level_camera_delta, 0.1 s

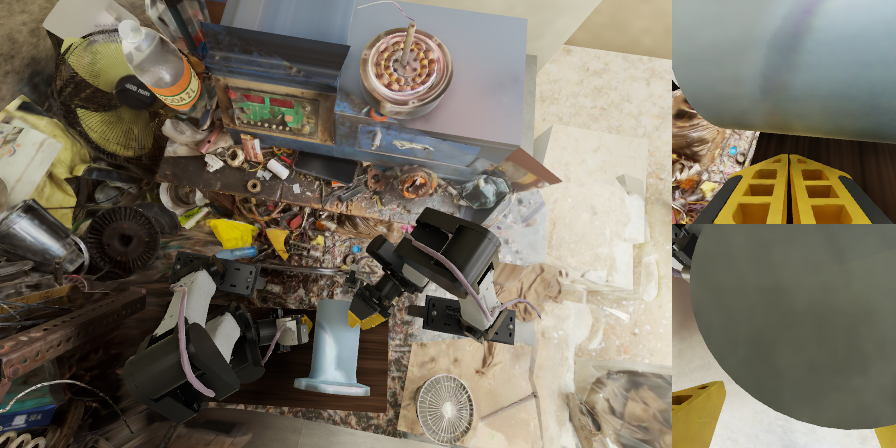R 50 801 -55, -65 11 -75, 32 94 -14, 94. L -78 856 -63, 85 51 10, 11 1 -99, 0. Camera 897, -1 97 23, 100 1 0

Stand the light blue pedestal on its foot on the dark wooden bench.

R495514494492501488500 L511504497501499500501
